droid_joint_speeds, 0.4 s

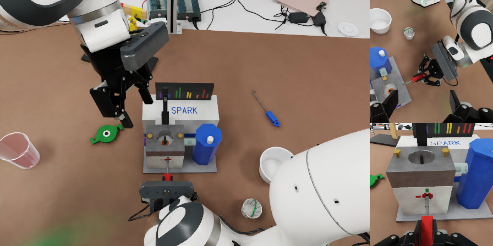R joints 51 28 32 -122 -81 116 138, 241 7 94, 77 -2 -64, 1 -100 3, 20. L joints -19 -1 -26 -109 -32 102 77, 294 70 379, -41 -36 -84, -87 41 26, 79. Camera 12 5 848, 49 -5 -87, 1 -100 7

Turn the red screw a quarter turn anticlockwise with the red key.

[0.00, 0.00, 0.00, 0.00, 0.00, 0.00, 0.00, 1.00, -0.03, 0.01, -0.03, 0.07, -0.11, -0.05, 0.21, 0.09]
